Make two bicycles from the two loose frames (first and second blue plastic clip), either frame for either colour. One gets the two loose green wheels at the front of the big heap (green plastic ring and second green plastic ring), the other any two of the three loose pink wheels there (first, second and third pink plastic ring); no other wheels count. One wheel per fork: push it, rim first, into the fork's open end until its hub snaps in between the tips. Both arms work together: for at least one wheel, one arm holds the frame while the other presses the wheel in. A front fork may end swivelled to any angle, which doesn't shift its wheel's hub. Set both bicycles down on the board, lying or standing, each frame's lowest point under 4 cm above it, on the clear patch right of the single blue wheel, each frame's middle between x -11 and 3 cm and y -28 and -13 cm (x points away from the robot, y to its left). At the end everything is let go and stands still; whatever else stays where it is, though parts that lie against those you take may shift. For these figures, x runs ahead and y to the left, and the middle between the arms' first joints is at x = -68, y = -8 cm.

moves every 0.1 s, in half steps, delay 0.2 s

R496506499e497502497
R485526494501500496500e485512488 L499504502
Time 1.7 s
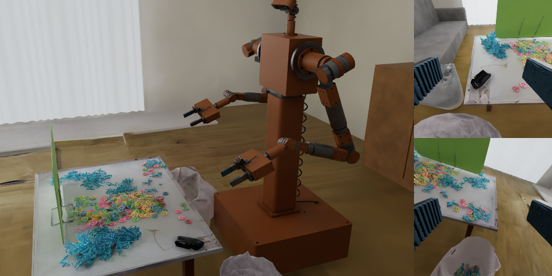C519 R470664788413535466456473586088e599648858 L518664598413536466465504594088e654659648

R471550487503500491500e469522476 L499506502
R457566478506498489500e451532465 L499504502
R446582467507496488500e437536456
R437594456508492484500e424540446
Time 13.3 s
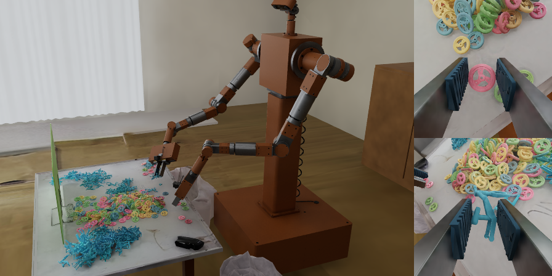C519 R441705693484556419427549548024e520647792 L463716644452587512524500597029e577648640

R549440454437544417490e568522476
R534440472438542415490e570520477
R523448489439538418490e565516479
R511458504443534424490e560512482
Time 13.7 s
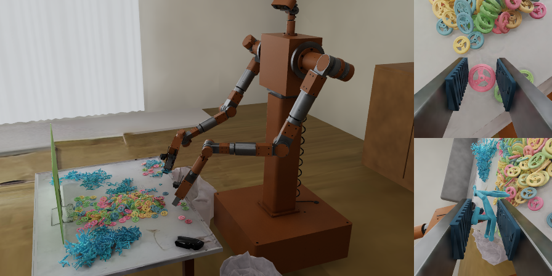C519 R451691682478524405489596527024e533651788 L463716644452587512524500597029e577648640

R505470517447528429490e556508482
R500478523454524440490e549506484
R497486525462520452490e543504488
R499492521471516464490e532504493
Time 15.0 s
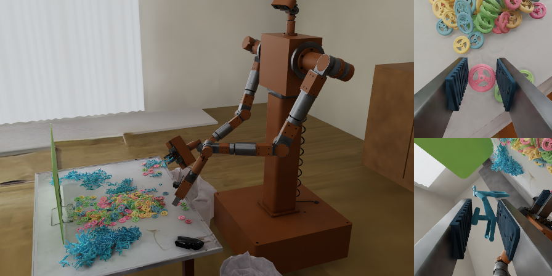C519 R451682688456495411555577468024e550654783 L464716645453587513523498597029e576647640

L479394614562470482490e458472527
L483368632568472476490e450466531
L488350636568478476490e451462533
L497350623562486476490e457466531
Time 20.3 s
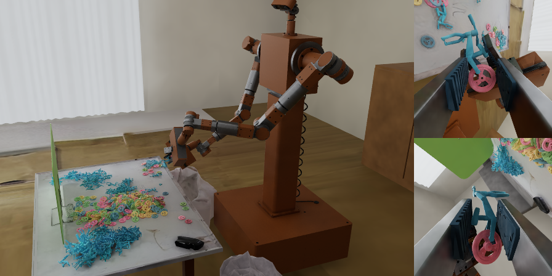C519 R451682689455495411555577468024e550654783 L456679689468567567485427567029e557632648

L493506495
L493506495
L493506495
L495506496
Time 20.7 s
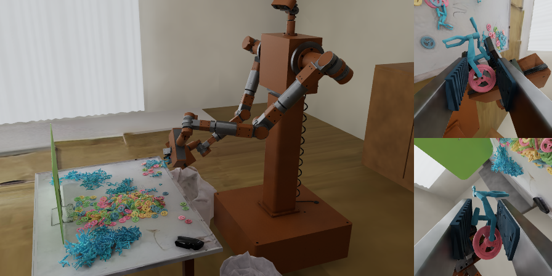C519 R451682689455495411556577468024e550654783 L455680688469567567485427566029e556631648

L493504495
L493506495
L495504496
L498502495
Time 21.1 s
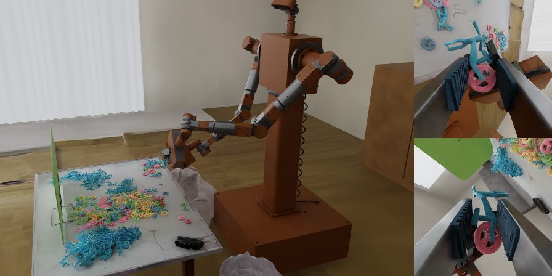C519 R450683689455496411555577468024e550654783 L454681688469567568484426566029e555629647

L498502495
L499502497
hold
L498502495
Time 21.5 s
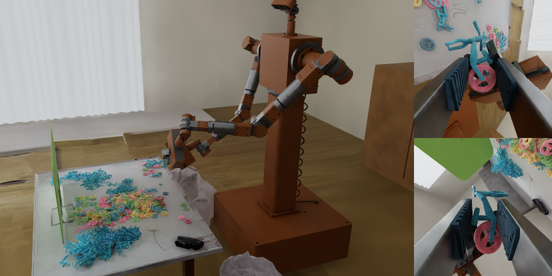C519 R450683689455496411555577468024e550654783 L454681688469567568484426566029e554629647

L498502495
hold
R503496499
R503496499
L500502496
L500502496
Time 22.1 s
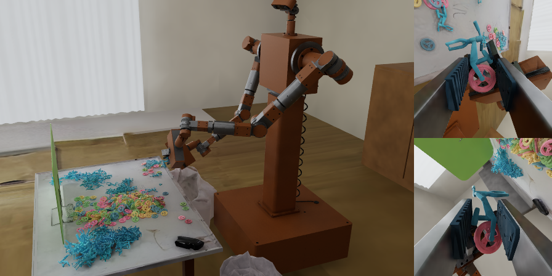C519 R450683689454496411555577469024e550654783 L454681689469567568484426566029e554629647

L499502497
L499502497
L503498497
L506494500
L504496500500500500514
L501500498500500500508
L499502497500500500505
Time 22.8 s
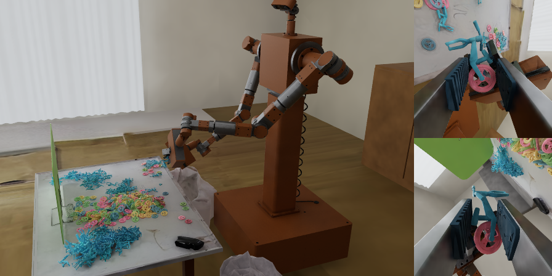C519 R451682689455495411555577468024e550654783 L454680688469567567485427566032e555630647

hold
hold
hold
hold
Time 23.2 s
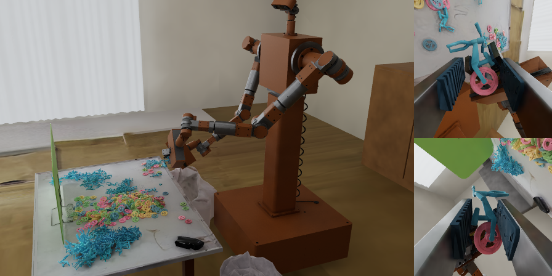C519 R451682688456495411555577468024e550654783 L454680688469567567485427566038e555630647

L499494491
L496486482
L495488483
L495486483
L496484482
L497488486
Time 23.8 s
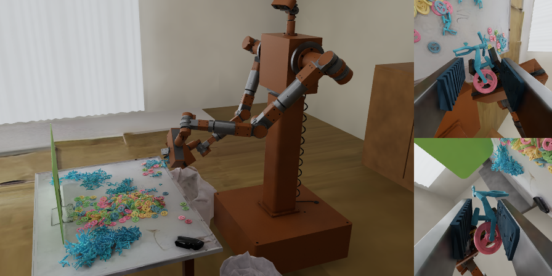C519 R451682688456495411555577468024e550654783 L453678685469567567485427566037e554629645

L498496495
hold
hold
hold
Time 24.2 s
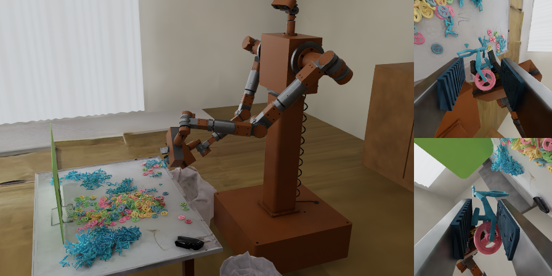C519 R451682688456495411555577468024e550654783 L453676682468567567485427566037e555629643

hold
L503536463485500507500e516518487
L515622367449504522500e552552451
L546694278413516534500e596582414
L581704257397534537500e627588398
L595662311409546528500e626570408
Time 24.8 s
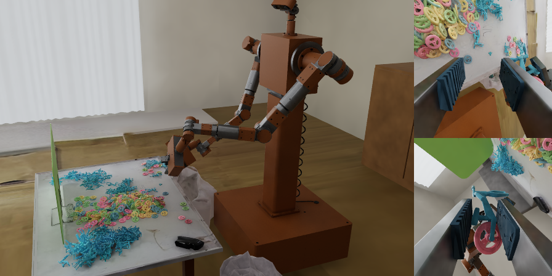C519 R451682688456495411555577468024e550654783 L455697656458581541499454589037e564636635

L576600394441536515500e589540439
L537540463477516504500e539516474
L508506496
hold
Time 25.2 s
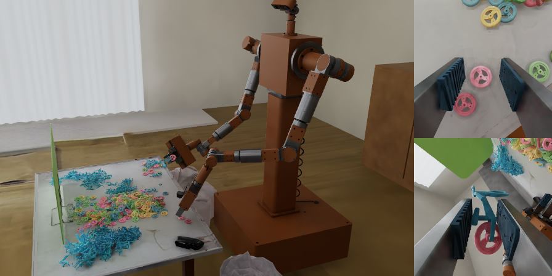C519 R451682688456495411555577468024e550654783 L470721630453588512525500597037e582647621

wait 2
L499504502
L497508501
L497508501
L497508501
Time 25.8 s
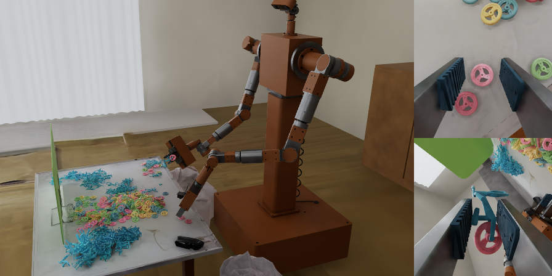C519 R451682688456495411555577468024e550654783 L469722630453587512525500597037e582647621

L497508503
L497508503
L497506501
L499506502
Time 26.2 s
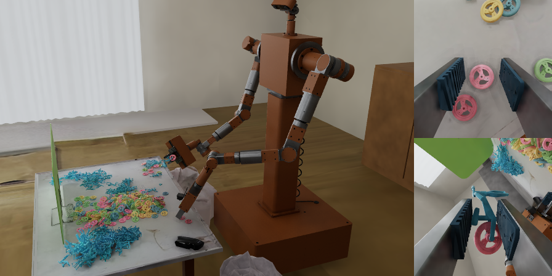C519 R451682688456495411555577468024e550654783 L469723631453587512525500597037e582647622

L499508502
L500508500
L500508500
L499506502
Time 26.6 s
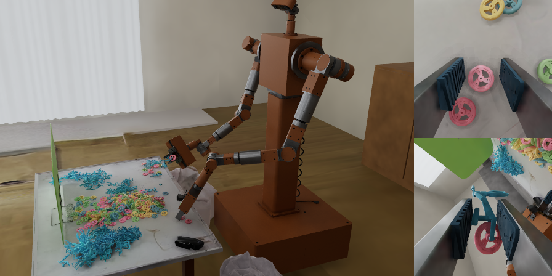C519 R451682688456495411555577468024e550654783 L469725631453587512525500597037e581647622

hold
hold
hold
hold
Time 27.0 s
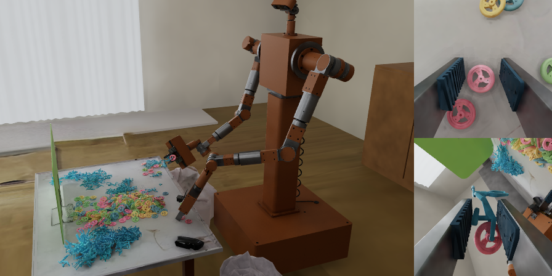C519 R451682688456495411555577468024e550654783 L468725631453587512525500597037e581647623

L503502499
L506504496
L506504496
L503504497
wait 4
L504502500
L506504500
L506506500
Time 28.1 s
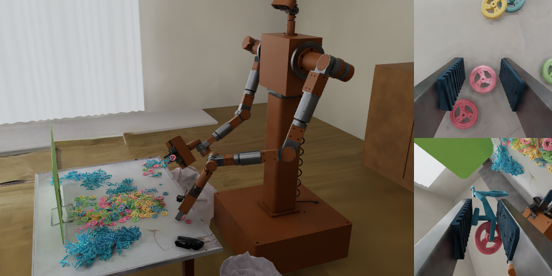C519 R451682688456495411555577468024e550654783 L469726630453587512525500597037e581647622

hold
hold
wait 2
L500500500500500500462
L500500500500500500462
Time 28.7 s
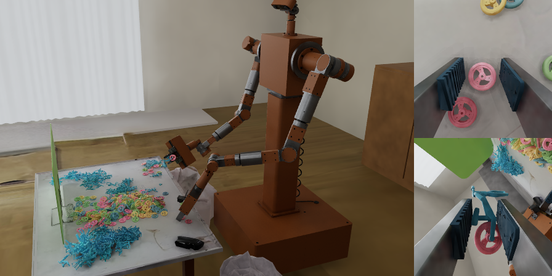C519 R451682688456495411555577468024e550654783 L469726630452587512525500597037e582647622

L500500500500500500472
L500500500500500500472
L500500500500500500472
L500488500
L500476500
L498472499
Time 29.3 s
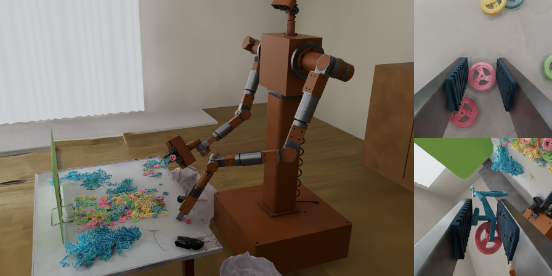C519 R451682688456495411555577468024e550654783 L469725630452587512525500597029e582647622

L500472500
L500472500
L498472499
L498478499
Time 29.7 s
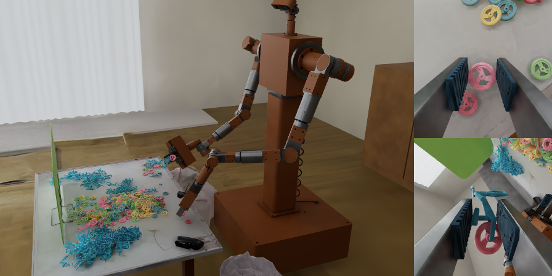C519 R451682688456495411555577468024e550654783 L469719630453587512525500597029e583647621

L498488499
hold
hold
hold
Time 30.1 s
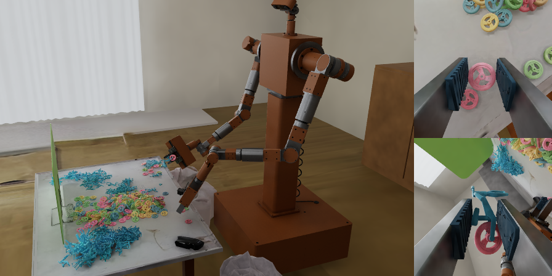C519 R451682688456495411555577468024e549654783 L469717630453587512525500597029e583647620

R501492496505496510490e492500504
R504470489515486535490e474500512
R511450481526474563490e453500523
R515444482533464585490e434496533
R524454487537458595490e424492538
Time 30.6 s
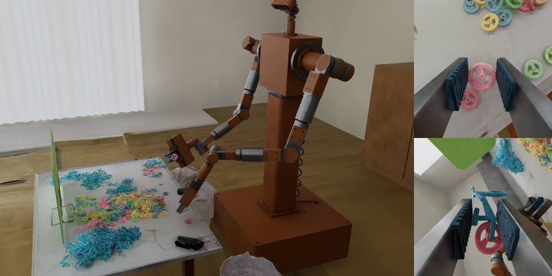C519 R453678686464495407542588479024e546654785 L469717630453587512525500597029e583647620

R525474501537458595490e425490541
R526492512533460585490e432488539
R516504519527466565490e443488532
R507506515517480540490e465490521
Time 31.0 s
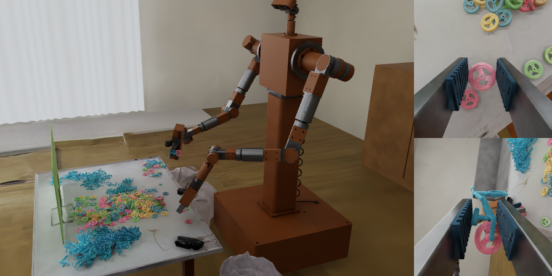C519 R460670684498509400470595509023e532652792 L469717630453587512525500597029e583647620

R500502506505492515490e486496508
hold
hold
hold
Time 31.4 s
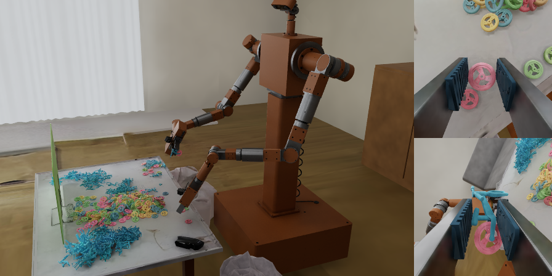C519 R461671686506517402453587512023e526651796 L469717630453587512525500597029e583647620

hold
L499500504504496500490e497498501
L493498514519484494490e486494508
L482492532536468490490e469486514
L469482550550454485490e456480522
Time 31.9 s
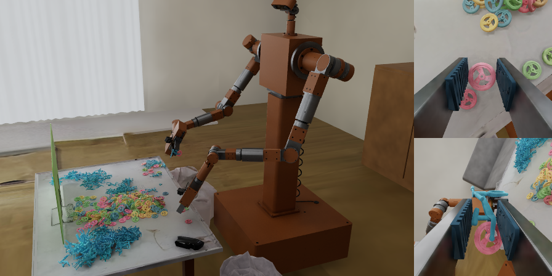C519 R461671686506517402453587512023e525651796 L470717631454587514522496597029e582647621

L462470569561448478490e445472527
L455454588571444475490e440468531
L452438602577442471490e441464534
L452426612579446465490e440460535
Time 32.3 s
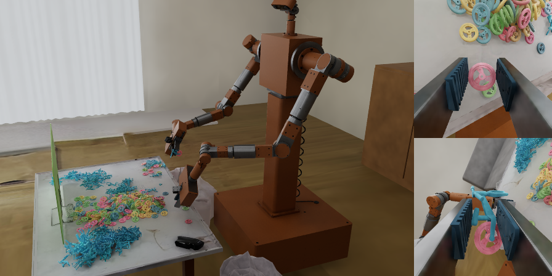C519 R461671686506517402452587512023e525651796 L462712646457582538478450584029e572641626

L451414614577454464490e443458534
L456410607570462466490e450460533
L464416593560470471490e462466529
L472430571545480476490e471474521
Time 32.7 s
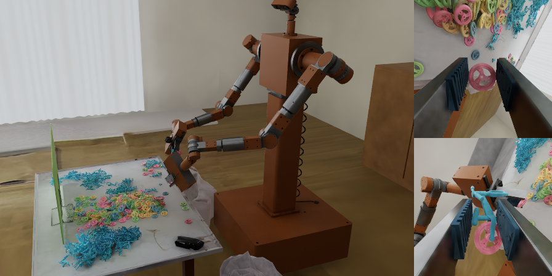C519 R461671686506517402452587512023e525651796 L453695669458563565439427531029e561634632

L485458541526490486490e483482513
L493482514510496495490e493496506
L499496502
hold
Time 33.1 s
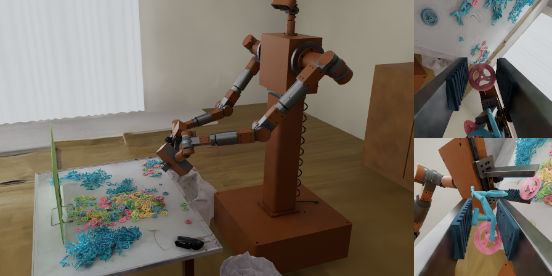C519 R461671686506517402452587512023e525651796 L449684679458552574429430509029e556629636

hold
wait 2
L503502499
L507502498
L508502496
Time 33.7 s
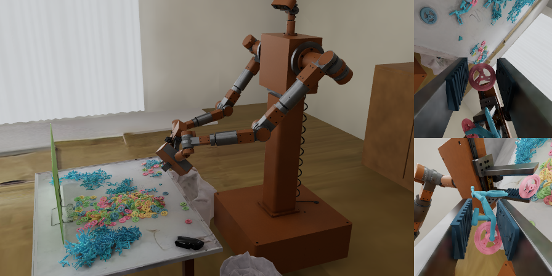C519 R461671686506517402452587512023e525651796 L449684679458552574429430508029e556630636

L508502495
L508502495
L508502496
L505502498
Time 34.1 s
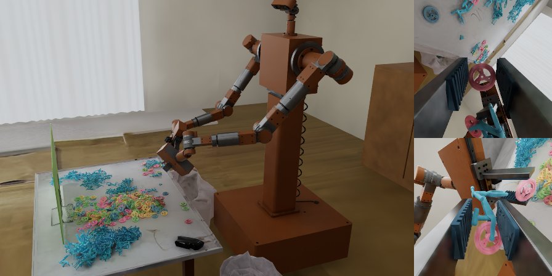C519 R461671686506517402452587512023e525651796 L451684678458552574429430508029e558631636

L504500500
L504496501
L504494501
L504494501
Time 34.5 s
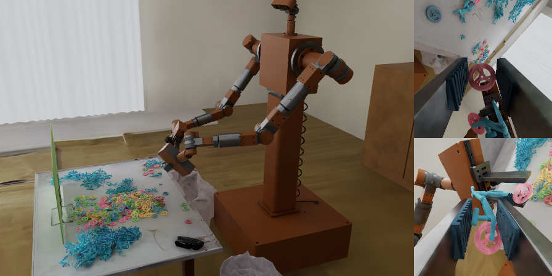C519 R461671686506517402452587512023e525651796 L451684678458552574429430508029e559633636

hold
hold
hold
hold
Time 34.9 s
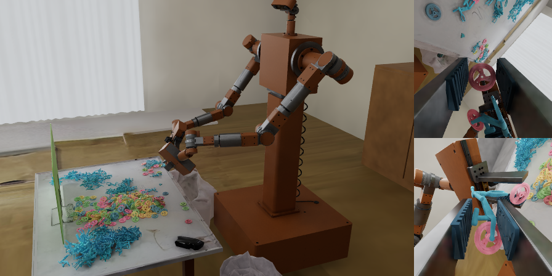C519 R461671686506517402452587512023e525651796 L452683678458552574429430508029e560634636

L499492504
L498486510
L500490504
L504494500
L503494497
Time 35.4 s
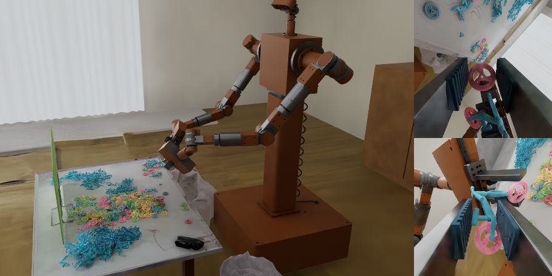C519 R461671686506517402452587512023e525651796 L452682679458552574429430508029e560634636

L503494497
L503494497
L503494497
L501496496
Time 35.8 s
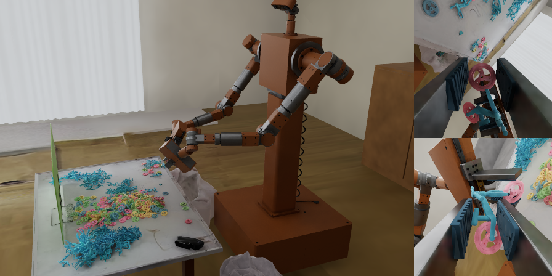C519 R461671686506517402452587512023e525651796 L453680679458552574429430508029e561635636

hold
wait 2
L502498501
L503494503
L507484505
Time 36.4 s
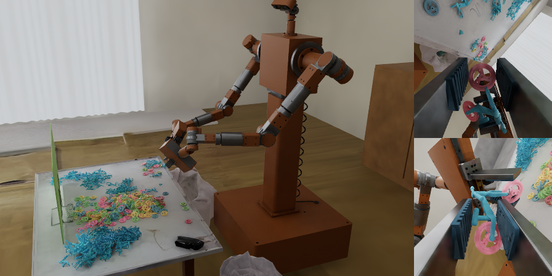C519 R461671686506516402452587512023e525651795 L453680678458552574429430508029e562635636

L511476506
L512476509
L507486505
L501496503
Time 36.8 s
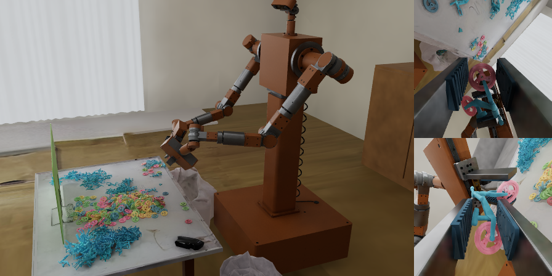C519 R462670686507516402452587511023e525651795 L455677679458552574429430508029e563637636

hold
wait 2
L500504500
L497510497
L496506499500500500514
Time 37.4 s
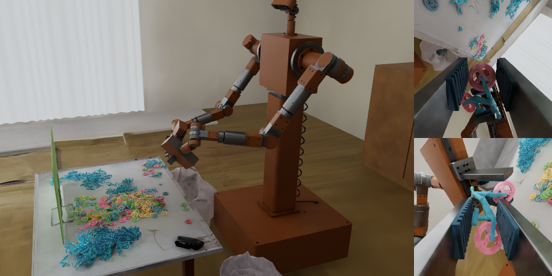C519 R462670685507516402452587511023e525651795 L455676679457553574428431508029e564638636

L500502500500500500508
L500500500500500500505
hold
hold
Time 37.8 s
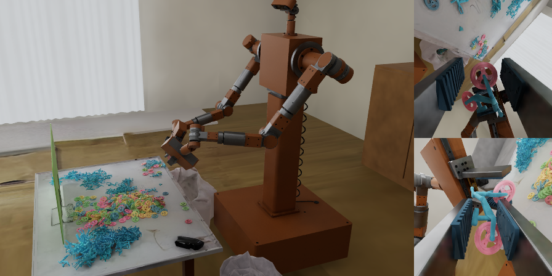C519 R461671686506516402452587512023e526651795 L455677679458552574428431508037e564637636

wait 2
L501498492
L503496486
L502496484
L501496485
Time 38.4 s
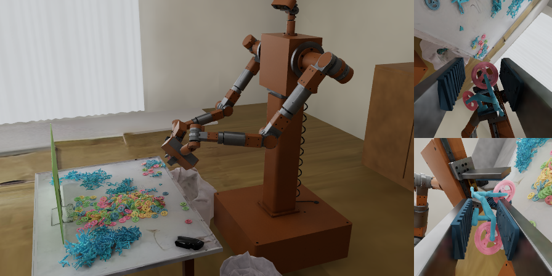C519 R461671686506516402452587512023e526651795 L455677678458552574428431508037e564637636

L501496485
L501498485
L500498487
L500498489
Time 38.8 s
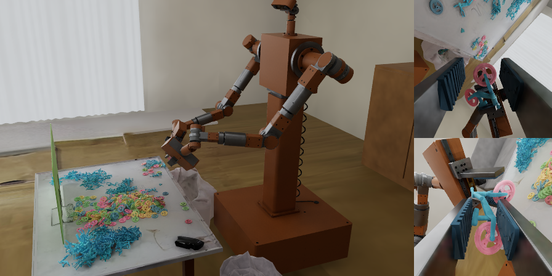C519 R461671686506516402452587512023e526651795 L456676675458552574428431508037e564637634

L501498492
L501498492
L501498492
L501496492
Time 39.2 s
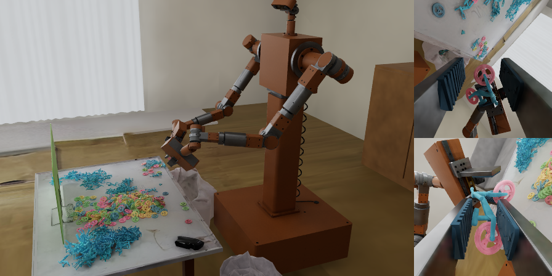C519 R461671686506516402452587512023e526651795 L456676673458552574428431508037e564637633

L500498489
L500498489
L501498492
L501498492
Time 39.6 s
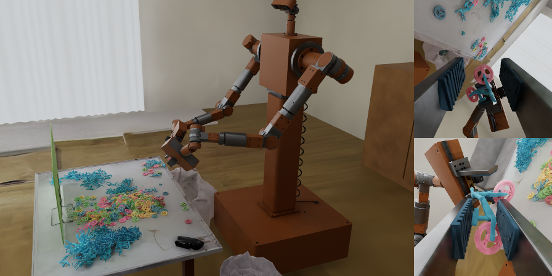C519 R461671686506516402452587512023e526651795 L456675671458552574428431508037e564637632

L501498492
L501498492
L500498496
hold
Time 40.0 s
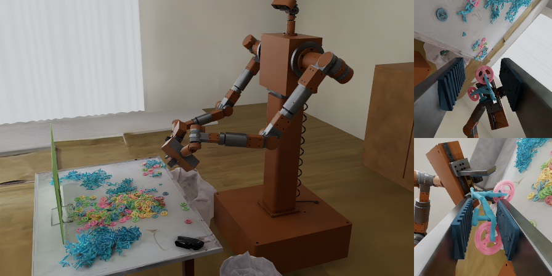C519 R461671686506516402452587512023e526651795 L456675670458552574428431508037e564636631

hold
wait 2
L503512497492502504500e503502499
L509546488475510510500e508506495
L517584478453520517500e513510488
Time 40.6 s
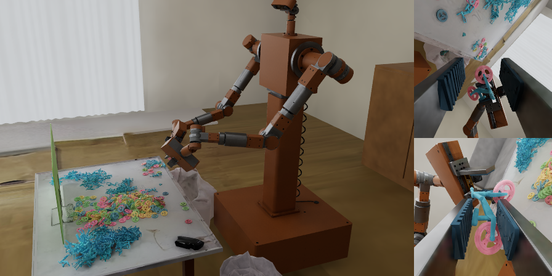C519 R461671686506516402452587512023e526651795 L456675669458553573429430510037e565637630

L524612469434532523500e519514484
L530622460421544529500e525518484
L532618459415556533500e530520483
L531604467415564535500e532522482
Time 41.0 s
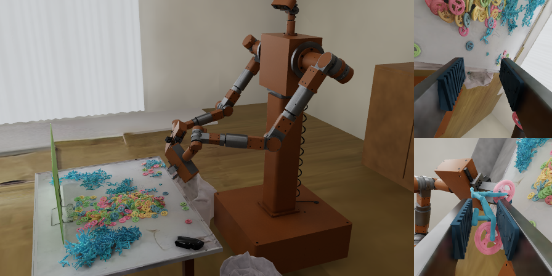C519 R461671686506516402452587512023e526651795 L460696662461576552450435557037e568639628

L531588479421570535500e532522482
L529570496431572530500e531518486
L526554510442564525500e525516490
L522536517457550518500e520512492
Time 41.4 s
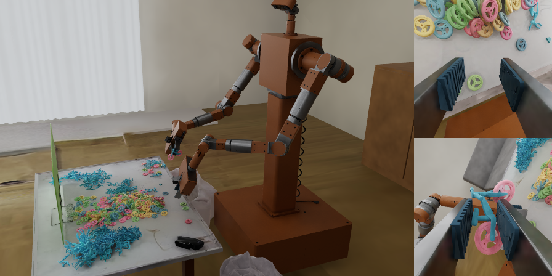C519 R461671686506516402452587512023e526651795 L465715657457588522504478597037e574643624

L517522513475530510500e513506494
L507508505492512504500e506502496
hold
hold
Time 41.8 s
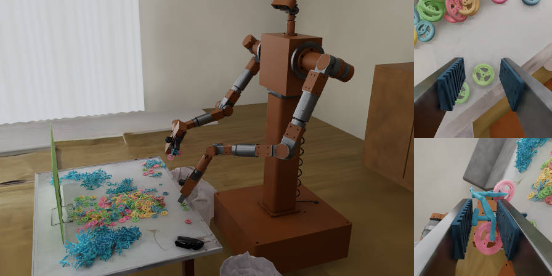C519 R461671686506516402452587512023e526651795 L469721660454588515530500596037e577645623

hold
hold
R495520507507500509490e501502509
R485570524528500534490e495506530
R468622552552498562490e490508556
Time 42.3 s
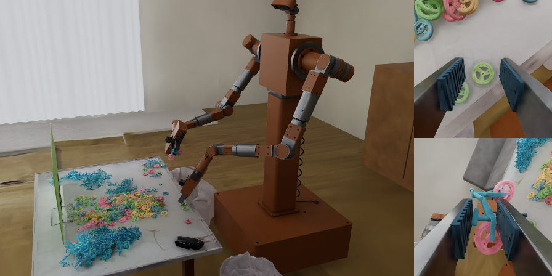C519 R461672686505519402450586514023e525651798 L469721660454588515530499595037e577645623

R451652586568492587490e484508577
R438654616574482600490e484506590
R436632628571474601490e484502594
R444596618562470591490e486498589
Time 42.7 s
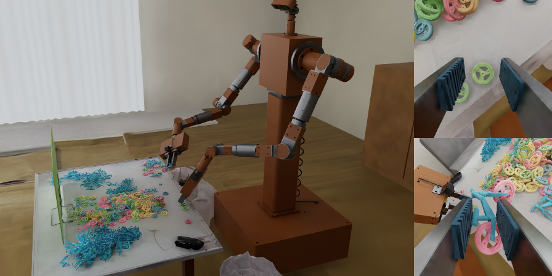C519 R450702703486559421411528537023e523652810 L469721660454588515530499595037e577645623

R464562593548470571490e491496571
R482532555529480543490e496496545
R494512521511492517490e498498518
R499502504
